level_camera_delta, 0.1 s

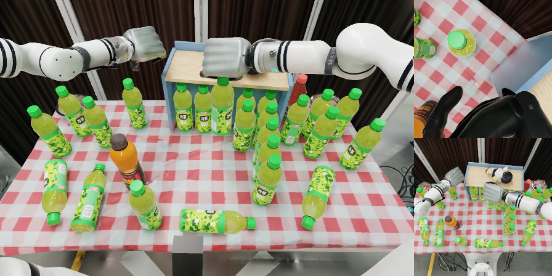R 43 382 525, 3 97 23, -99 0 15, 29, tips -33 98 110, -52 121 132, -44 85 76, -55 85 59, -71 83 44. L -180 417 635, -12 97 19, 78 -3 62, 46, tips 30 93 118, 50 129 136, 51 84 90, 60 82 69, 72 87 49. Camera 704, 0 76 65, 100 0 0

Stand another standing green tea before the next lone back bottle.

R500558519500500500471t500500500i500500500 L456533511499498503506t500501499i500500500
